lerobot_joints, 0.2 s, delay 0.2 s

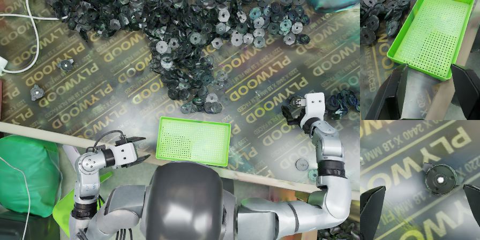R joints -26 -71 21 16 64 33 20, 309 -319 58, 61 15 -78, 19 -98 -4, 80. L joints 35 39 42 -53 -21 24 -76, 117 151 137, 32 -72 -62, -93 -36 -6, 46. Camera 144 13 851, 10 6 -99, 12 -99 -5
{"right_j1.pos": -26.0, "right_j2.pos": -71.3, "right_j3.pos": 21.2, "right_j4.pos": 15.8, "right_j5.pos": 63.6, "right_j6.pos": 33.0, "right_j7.pos": 20.4, "right_grip.pos": 98, "left_j1.pos": 35.1, "left_j2.pos": 39.5, "left_j3.pos": 42.1, "left_j4.pos": -52.9, "left_j5.pos": -21.3, "left_j6.pos": 23.7, "left_j7.pos": -76.0, "left_grip.pos": 57}

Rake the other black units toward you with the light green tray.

{"right_j1.pos": -28.1, "right_j2.pos": -70.4, "right_j3.pos": 21.8, "right_j4.pos": 20.0, "right_j5.pos": 62.5, "right_j6.pos": 33.9, "right_j7.pos": 19.9, "right_grip.pos": 99, "left_j1.pos": 35.3, "left_j2.pos": 39.6, "left_j3.pos": 19.4, "left_j4.pos": -44.7, "left_j5.pos": -5.3, "left_j6.pos": -1.9, "left_j7.pos": -76.3, "left_grip.pos": 56}
